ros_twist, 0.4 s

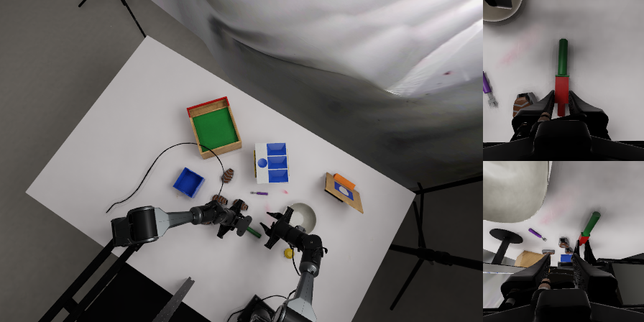R 316 -124 101, 2 68 -74, -100 0 -3, 40. L 248 -35 25, 3 -40 -92, -100 -1 -3, 24. Camera 276 -30 1187, 16 10 -98, 54 -84 0

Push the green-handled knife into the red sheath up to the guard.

right_twist: {linear: {x: 0.000, y: 0.000, z: 0.000}, angular: {x: 0.00, y: 0.00, z: 0.00}}
right_gripper: {position: 0.040}
left_twist: {linear: {x: 0.000, y: 0.001, z: 0.000}, angular: {x: 0.00, y: 0.00, z: 0.00}}
left_gripper: {position: 0.000}
